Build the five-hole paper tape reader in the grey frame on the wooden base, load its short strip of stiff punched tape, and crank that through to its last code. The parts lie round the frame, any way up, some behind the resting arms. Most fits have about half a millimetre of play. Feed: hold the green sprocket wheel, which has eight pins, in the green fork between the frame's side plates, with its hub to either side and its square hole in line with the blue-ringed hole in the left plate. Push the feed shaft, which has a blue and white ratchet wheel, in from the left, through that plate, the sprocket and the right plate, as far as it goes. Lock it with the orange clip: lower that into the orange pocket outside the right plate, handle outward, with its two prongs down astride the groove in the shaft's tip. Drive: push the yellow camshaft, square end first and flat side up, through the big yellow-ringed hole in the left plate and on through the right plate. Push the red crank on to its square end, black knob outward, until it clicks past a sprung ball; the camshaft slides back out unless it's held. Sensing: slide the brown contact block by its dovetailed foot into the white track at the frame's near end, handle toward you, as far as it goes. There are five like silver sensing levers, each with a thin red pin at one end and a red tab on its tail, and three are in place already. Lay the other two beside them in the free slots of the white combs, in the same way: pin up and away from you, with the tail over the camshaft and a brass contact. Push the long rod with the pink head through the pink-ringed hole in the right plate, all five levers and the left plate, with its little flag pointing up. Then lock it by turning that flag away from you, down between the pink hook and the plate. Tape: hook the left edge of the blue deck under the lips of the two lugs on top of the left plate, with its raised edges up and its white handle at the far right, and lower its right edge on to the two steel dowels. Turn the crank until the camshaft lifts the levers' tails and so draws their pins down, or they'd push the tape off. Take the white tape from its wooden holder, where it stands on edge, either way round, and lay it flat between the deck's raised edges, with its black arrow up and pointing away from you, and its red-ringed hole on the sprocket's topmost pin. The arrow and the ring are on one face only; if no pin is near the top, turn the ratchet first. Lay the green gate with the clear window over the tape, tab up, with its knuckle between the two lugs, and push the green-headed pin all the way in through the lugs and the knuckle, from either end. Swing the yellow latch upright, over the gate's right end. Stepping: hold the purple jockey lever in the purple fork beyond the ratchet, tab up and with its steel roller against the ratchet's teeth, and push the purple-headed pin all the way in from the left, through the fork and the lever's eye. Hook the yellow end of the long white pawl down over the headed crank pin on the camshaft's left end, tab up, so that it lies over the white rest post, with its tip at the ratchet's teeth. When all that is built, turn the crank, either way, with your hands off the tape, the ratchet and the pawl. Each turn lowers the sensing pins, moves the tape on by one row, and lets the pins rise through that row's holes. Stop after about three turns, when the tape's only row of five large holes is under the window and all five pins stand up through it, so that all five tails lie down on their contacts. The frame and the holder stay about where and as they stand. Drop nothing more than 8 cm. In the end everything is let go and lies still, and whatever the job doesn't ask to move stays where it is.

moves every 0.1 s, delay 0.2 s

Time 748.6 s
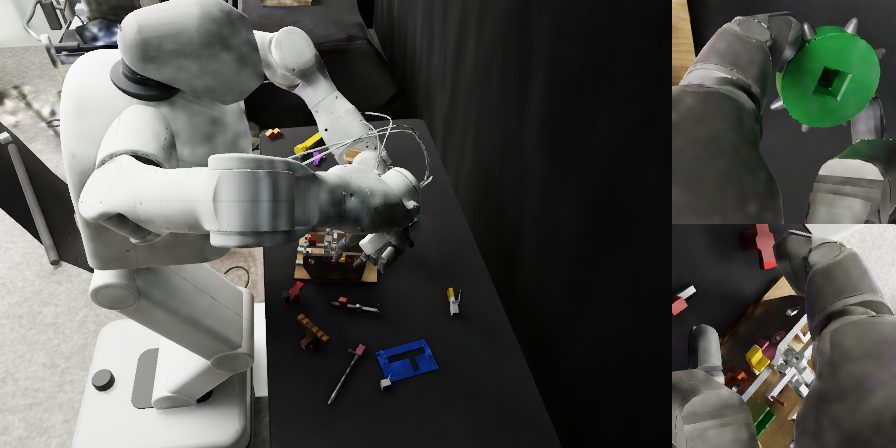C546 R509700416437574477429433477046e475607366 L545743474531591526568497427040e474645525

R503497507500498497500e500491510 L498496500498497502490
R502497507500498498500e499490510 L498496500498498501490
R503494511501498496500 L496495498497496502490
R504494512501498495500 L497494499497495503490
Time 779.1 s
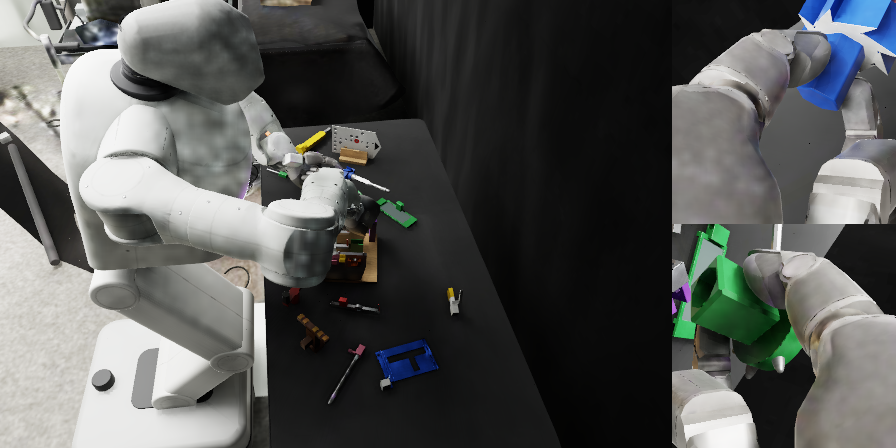C546 R515719478487562578439433543019e488638378 L507744537593482467514598485014e416663567

R498502507498508503490 L508497500509512492490
R499501502 L508497499509513492490
L509497499509514492490
Re501486509 L509497500509514493490
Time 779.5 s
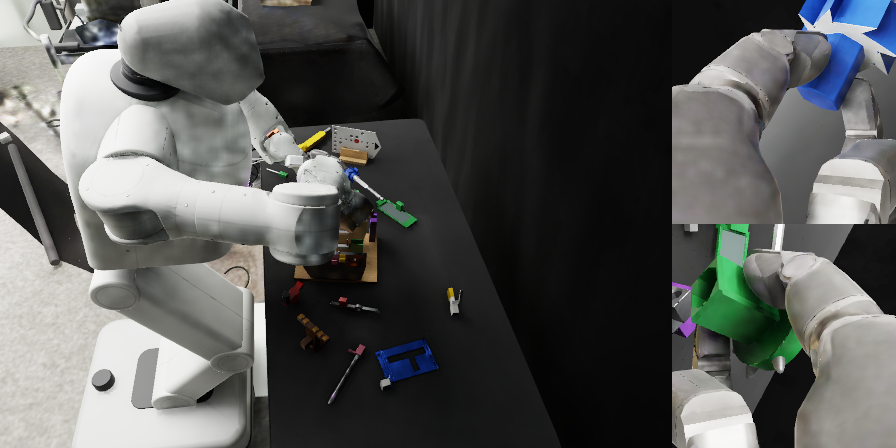C546 R514720481493564577450431553019e490636386 L511742537581477447526597497014e419665565

Re501482511 L509497500508514493490
R501498501 L509497499507514494490
L506498499504509496490
L505497500503508497490
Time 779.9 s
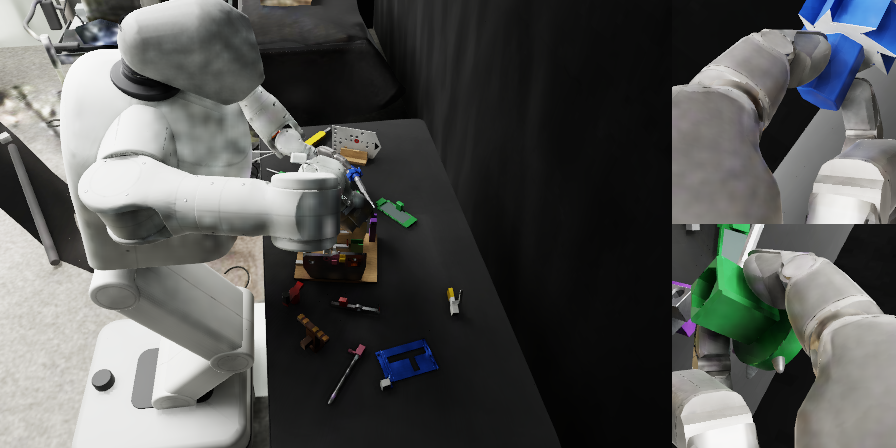C546 R514721481493564577450431553019e490633388 L514741537565477427535594502014e424666563

Re500489508 L505498499505510497490
Re500487510 L507497500505509496490
L504499499502506498490
L502499497501503499490
